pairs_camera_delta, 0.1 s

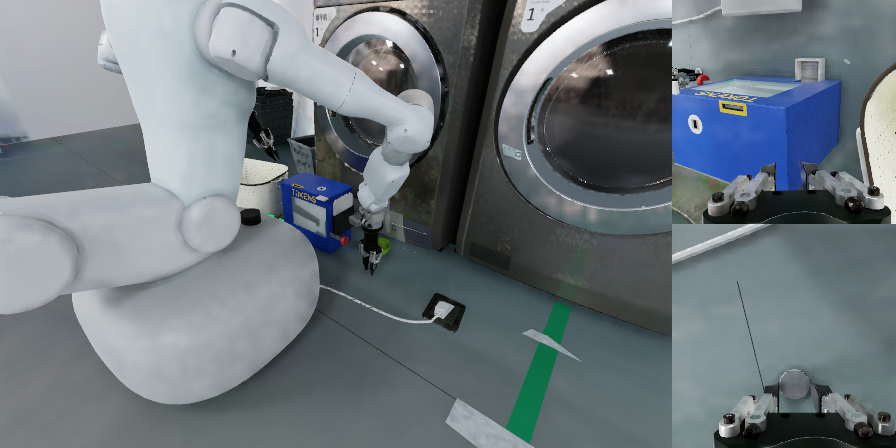R 118 166 1170, 0 87 49, -56 -41 72, 29. L -240 -265 1309, 54 80 25, -65 20 73, 22. Camera 728, 0 -87 -49

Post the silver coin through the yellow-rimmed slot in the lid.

R: position x=-1 y=-10 z=-6 rotation rx=-0.1 ry=+0.0 rz=+0.0 grip=-5 | L: position x=+0 y=+0 z=+0 grip=+1
